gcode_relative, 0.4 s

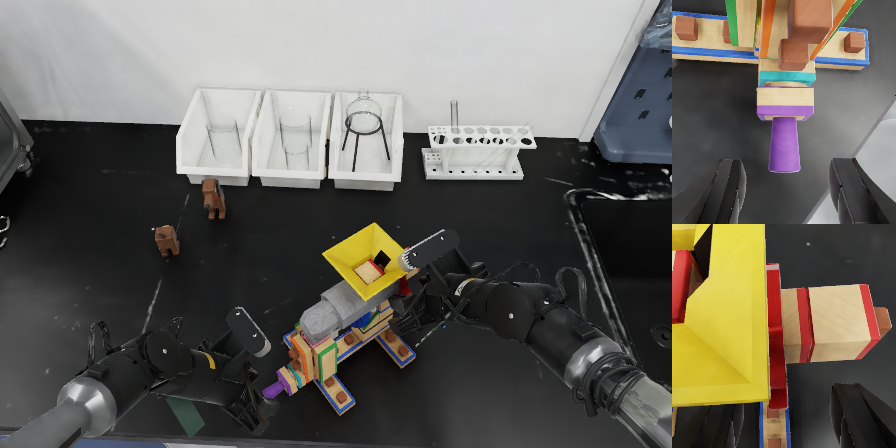R 387 -69 160, 54 44 -72, 64 -77 1, 40. L 264 147 72, 21 -47 -86, -76 -63 16, 40. Camera -1 24 766, 65 3 -76, 5 -100 0

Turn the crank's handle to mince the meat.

T1 G91 G1 X-0.3 Y0.3 Z-0.1 A0.0 B0.0 C0.0 S39.2
T2 G91 G1 X0.0 Y0.0 Z0.0 A0.0 B-0.1 C-0.1 S40.5
